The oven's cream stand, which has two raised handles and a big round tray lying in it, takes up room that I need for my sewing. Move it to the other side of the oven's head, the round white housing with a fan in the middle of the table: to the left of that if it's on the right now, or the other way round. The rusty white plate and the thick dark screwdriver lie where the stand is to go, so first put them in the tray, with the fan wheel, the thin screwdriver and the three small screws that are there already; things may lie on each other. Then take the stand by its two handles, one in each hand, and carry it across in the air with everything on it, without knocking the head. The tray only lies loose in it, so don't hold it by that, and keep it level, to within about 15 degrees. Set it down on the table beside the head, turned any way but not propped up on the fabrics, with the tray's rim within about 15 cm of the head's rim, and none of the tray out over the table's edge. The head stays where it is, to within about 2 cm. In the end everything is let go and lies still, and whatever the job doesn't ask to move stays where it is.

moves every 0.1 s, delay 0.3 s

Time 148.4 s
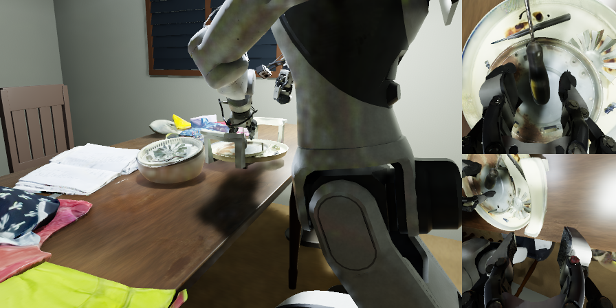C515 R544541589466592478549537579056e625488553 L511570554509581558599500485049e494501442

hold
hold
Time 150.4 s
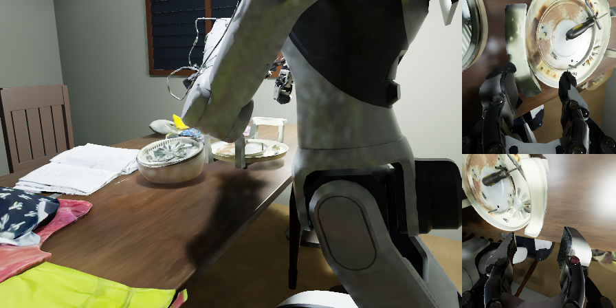C515 R544541589466592478549537579056e625488553 L495545509496585552555458572049e497526405

L499505493501497498500
L500501498e508502499
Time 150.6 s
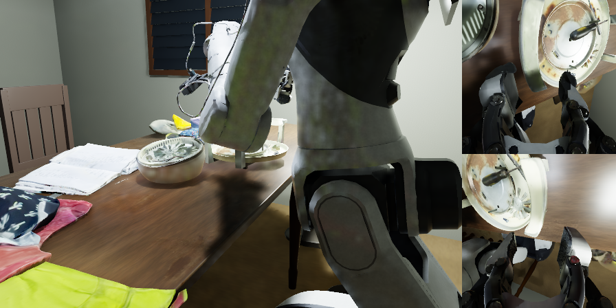C515 R544541589466592478549537579056e625488553 L494547504495584555545453576049e505530400

Le506501501
L502498500
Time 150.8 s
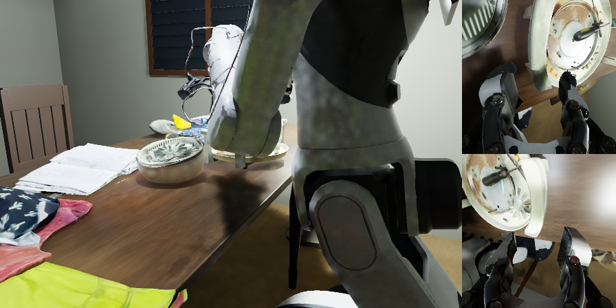C515 R544541589466592478549537579056e625488553 L494548503495583555543452577049e507531398

L500498500
hold
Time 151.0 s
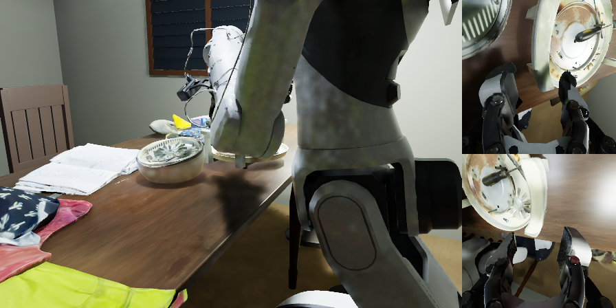C515 R544541589466592478549537579056e625488553 L493549502495583555542452577049e508532398

hold
hold
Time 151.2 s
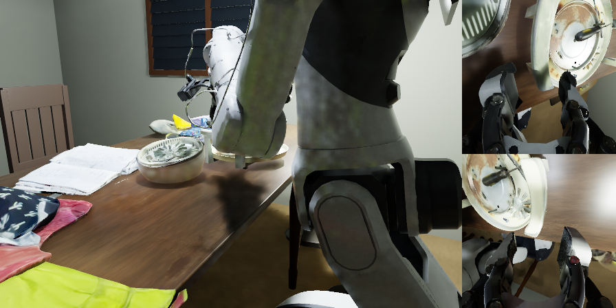C515 R544541589466592478549537579056e625488553 L493549502495583555542452577049e509532398

hold
R496507500499499502500 L500504504
R492515499497498503500 L499509508500501499500
R488528497494498503500 L498517511
R484535496493497503500e485471518 L497522513e522503511
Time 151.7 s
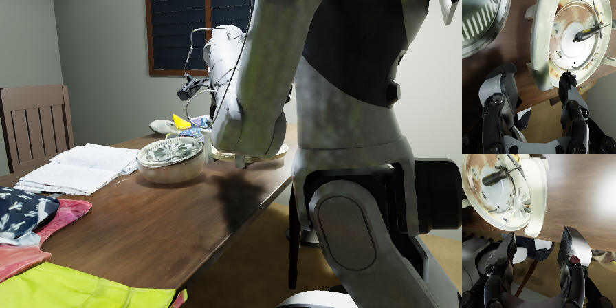C515 R544542589466591478549537579056e625488553 L493549503495583555543452577049e509532398

R487536493496498501500e485468518 L500523513e524503512
R493535492 L501521511
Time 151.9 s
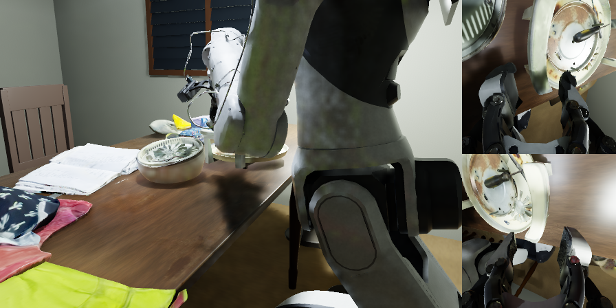C515 R541546588463589475546541579056e624486555 L493550505496583556543451576049e510532399

R496527490 L500516508
R499518493 L500512506
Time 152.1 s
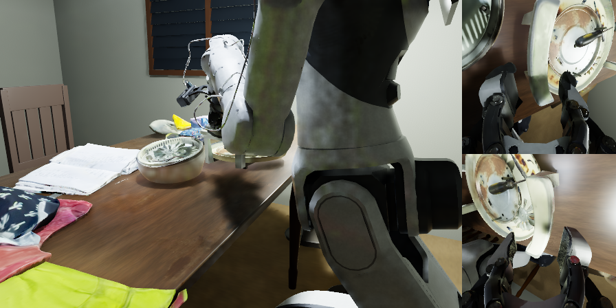C515 R537552587460587471543546578056e621481558 L492554508496583556544451576049e514532402

R500509497499499499460 L501507503500501500460
R502504499499499499460 L501503500500501500460e509500503
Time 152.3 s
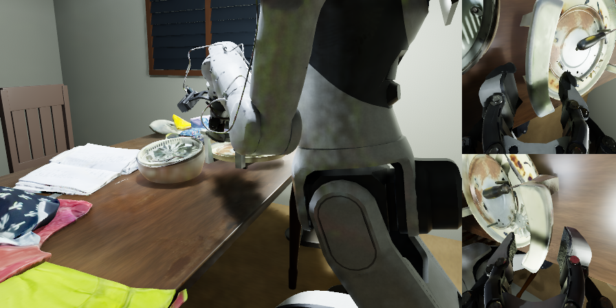C515 R535559585461587470543546578056e618476561 L492559510496583556543451576049e517532404

R502502501500500499460 L500502499500500500463e508500503
R501501499500500500469 L501501500500499499470
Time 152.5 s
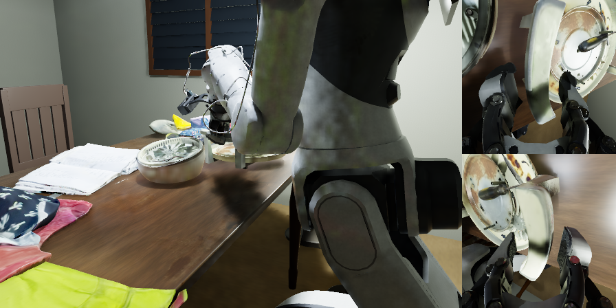C515 R534561584461587470543546578050e616474562 L492560511496583556543451576043e518532404

R501501499500500500469 L501501500500500499470
R500501499500500500469 L501501500500500500470
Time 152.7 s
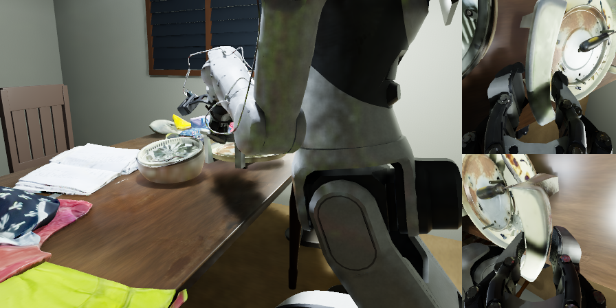C515 R534561585462587469543546578033e615472562 L492560511496583556544451576031e519533404

hold
hold
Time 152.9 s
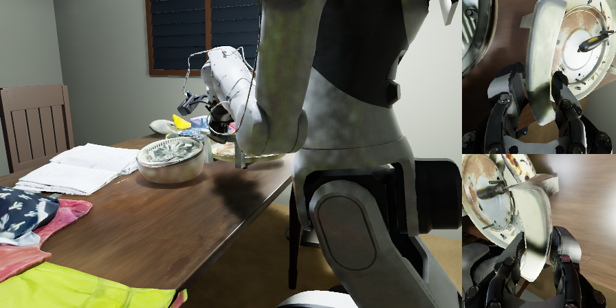C515 R534561585462587469543546578033e616473562 L492560511496583556543451576031e520533405

R501494500499501500490 L498495503499501500490
R501488501499502500490 L496488505499502500490
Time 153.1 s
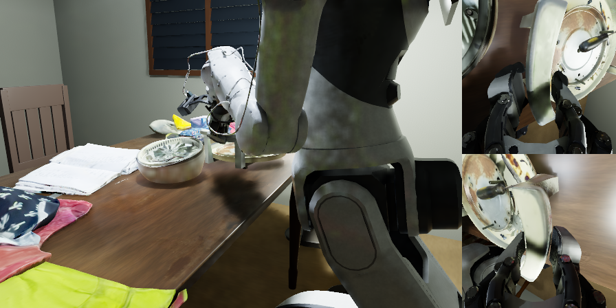C515 R534561585462587469543546578033e616473562 L492560511496583556543451576031e519533405

R498476504500504501490 L490476511500504501490
R496467506501505502490 L485468514501505501490
R494458508501506503490 L481459518501506501490
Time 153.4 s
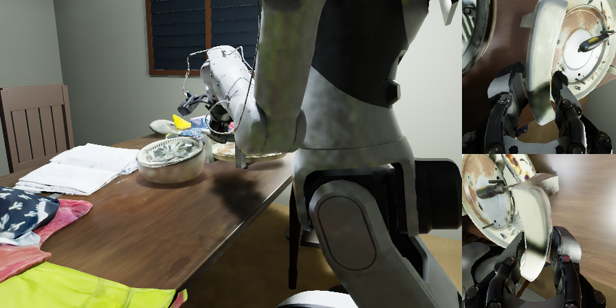C515 R536561584463587469544546577033e617475561 L492560511498584555543451576031e518532406

R495453509501507502490 L480454521501506501490
R494450508501507502490 L478451521502507501490
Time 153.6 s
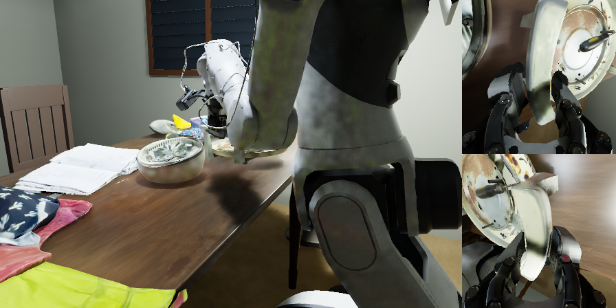C515 R536556585463588470547546575033e620479559 L491555513500584555546452575031e514531409

R494450504501507503490 L477451518501507502490
R487456493501505503490 L474457503500505503490
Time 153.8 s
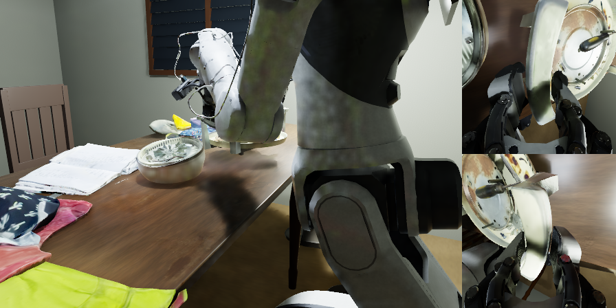C515 R536548586461588472551546573033e622482557 L487547516503584555549451572031e507527413

R481462483501503502490e500492502 L472462490500503503490
R474475469500499501490e498488505 L473476471
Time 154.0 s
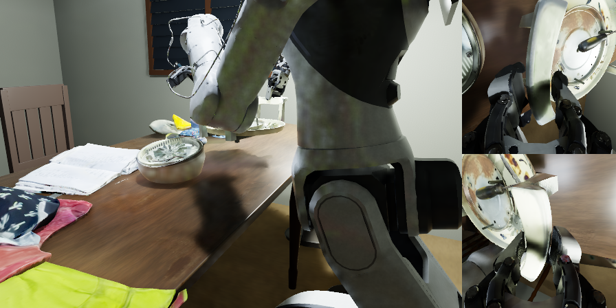C515 R536539587460588474555546570033e623483556 L484538520506583555552450569031e495521416

R470486461500496501490 L474486458500498502490
R470494456500495501490 L477495450500496502490
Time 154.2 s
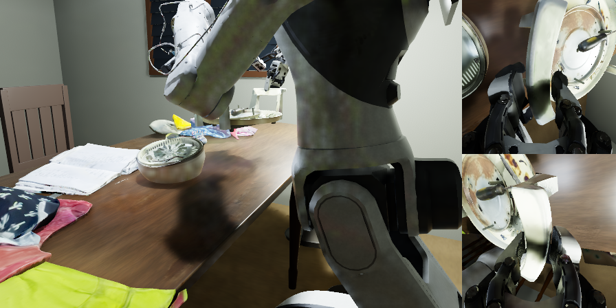C515 R533529584458588476558546568033e623483556 L478528519508583555555450567031e482513414

R469496456501495501490 L478497449501496502490
R470497455501495500490 L479499449500496501490
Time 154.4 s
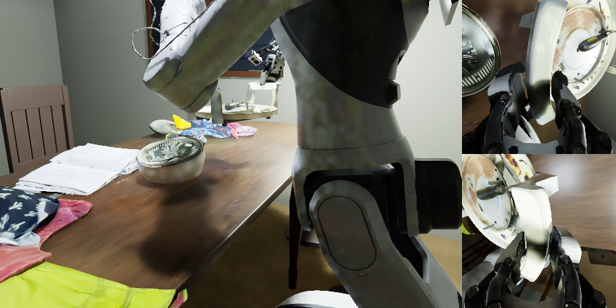C515 R528527579458587476557546568033e623481557 L474525513507583555555451568031e477510409

R470498455500495500490 L479499449500496500490e494493447
R471498454500495500490 L479498448500496500490e498492446
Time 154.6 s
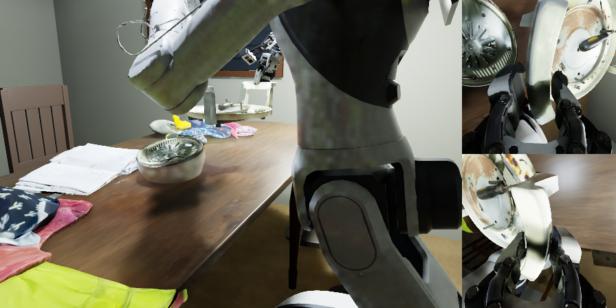C515 R522526570458587475554547570033e621479559 L470524503505583555553451569031e474510399

R472498453500495500490 L480498447500496501490
R473499453501495500490 L481499448500497501490
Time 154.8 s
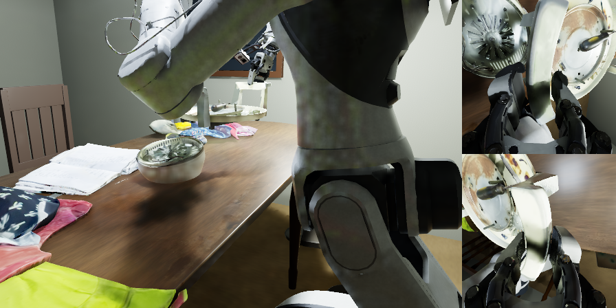C515 R516526561458587474553546571033e618475561 L465524492503583555551451571031e473510389

R474500452501495499490 L481500447500497501490
R476501450500495499490 L482500446500497500490e514483445
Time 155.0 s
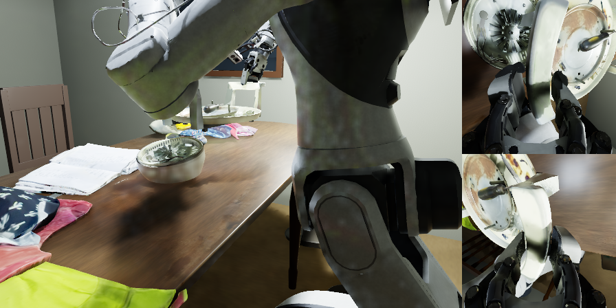C515 R508525549459587472550547573032e612467564 L460524479501583555548451572031e474508375

R476500449500496500490 L482499446500497500490e516477444
R477500448500497500490 L481499445
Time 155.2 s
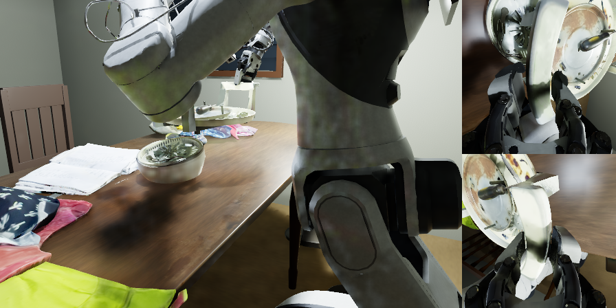C515 R504525542459587472549547574032e607462566 L457524471500583555547451573031e476507368

R478500447501497500490 L481500444500498501490
R479500446501497500490 L483501444
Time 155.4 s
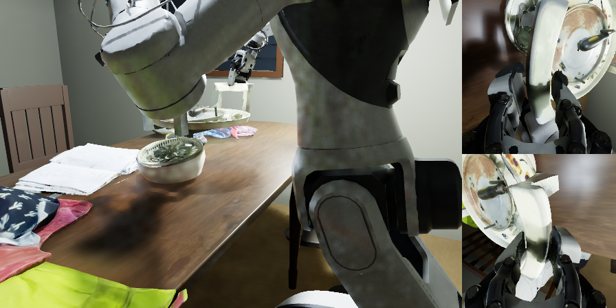C515 R499525532460587471547547575032e599456567 L454524460500583556546451574031e479504357

R480501445500497500490e447480493 L483501443499498501490e528465456
R480501443e445481489 L483501442e528463460
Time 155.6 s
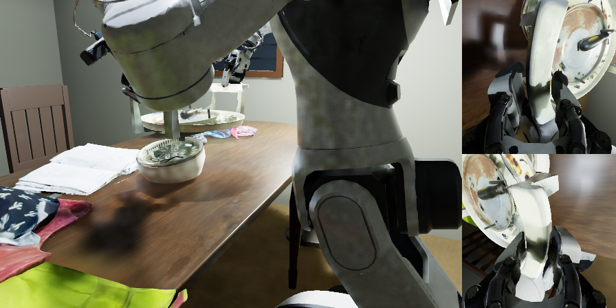C515 R493525518461587470546547576032e588451567 L449524446499583556545451574031e485499345

R481500442 L484502440
R483500441 L484503440
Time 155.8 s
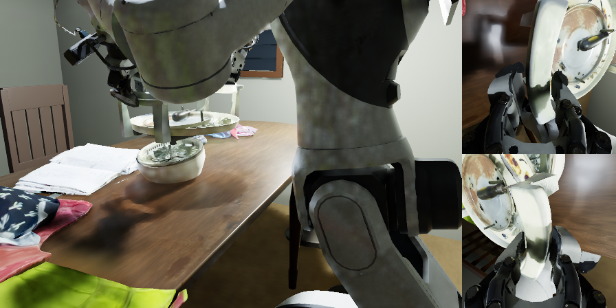C515 R491525510461587470546546576032e581448567 L447524437498583556545451575031e489495339

R483500441 L483503441e527498487
R483500441e446487469 L483503441e522494488
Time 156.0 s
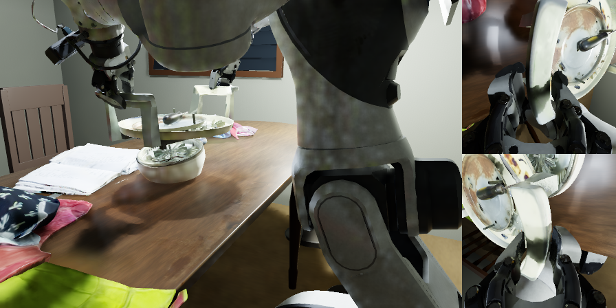C515 R487525499461587470545546576032e570445564 L443523426497583556545451575031e495489332

R483500440e447484462 L483502440
R483504443 L484506443
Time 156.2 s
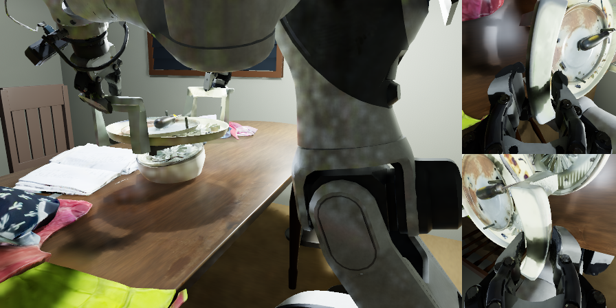C515 R484526487462587470545546576032e559443560 L441524414497583555545451575031e501489329

R484509445 L484511445
R490524457 L490526458e511491493
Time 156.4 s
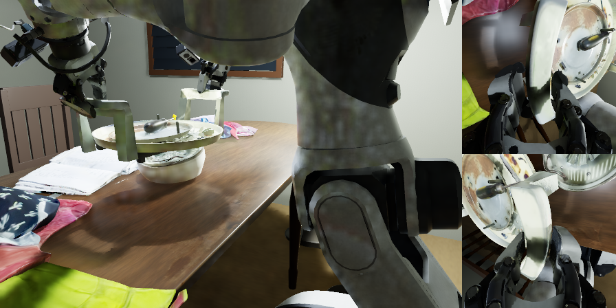C515 R480526472462587470545546576032e546441552 L437524399498583555545452575031e506488327

R495536469e469516473 L495537469e510490493
R503548485e478521482 L504549485
